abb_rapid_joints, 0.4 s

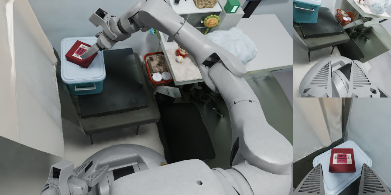R joints 15 -27 -56 -87 52 -70 16, 655 44 267, 37 50 -79, 81 -59 0, 118. L joints 146 49 -37 -160 -56 27 -3, 172 95 175, 41 -60 -69, -49 -78 38, 62. Camera 37 58 982, 41 -23 -88, -25 -96 14
T_ROB_R: MoveAbsJ [14.7,-27.4,-56.1,-86.8,52.2,-69.8,15.6], vmax, fine, tool0;
T_ROB_R: g_MoveTo 118.1;
T_ROB_L: MoveAbsJ [146.0,48.9,-36.6,-160.0,-56.3,26.9,-2.8], vmax, fine, tool0;
T_ROB_L: g_MoveTo 61.5;

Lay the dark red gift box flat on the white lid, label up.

Stop;
